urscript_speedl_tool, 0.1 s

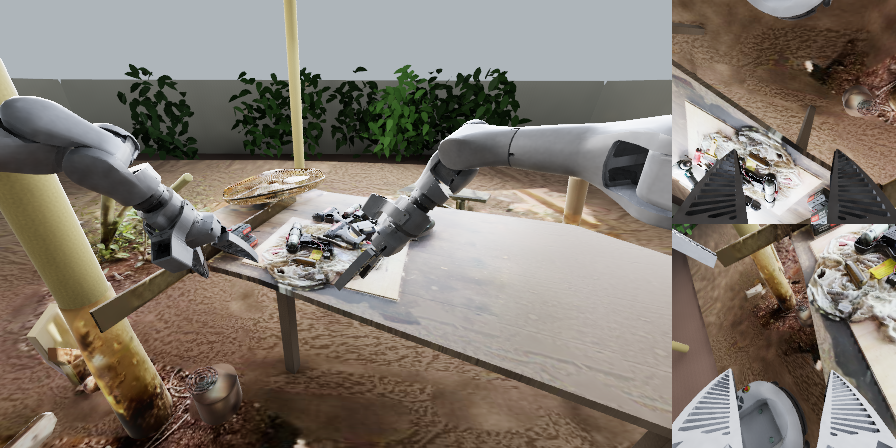R 41 423 533, -57 82 -3, 49 37 79, 119. L -252 385 535, 25 87 43, -95 30 -6, 119. Base. Head 0 27. Camera 580, 0 45 89, 100 0 0

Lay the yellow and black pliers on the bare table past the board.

speedl(in_tool([0.000, 0.000, 0.000, 0.00, 0.00, 0.00]), a=5) # right
rq_move(2) # right
speedl(in_tool([0.000, 0.000, 0.000, 0.00, 0.00, 0.00]), a=5) # left
rq_move(2) # left
set_base([0.049, 0.017, -0.01])
set_head([0.00, 0.00])
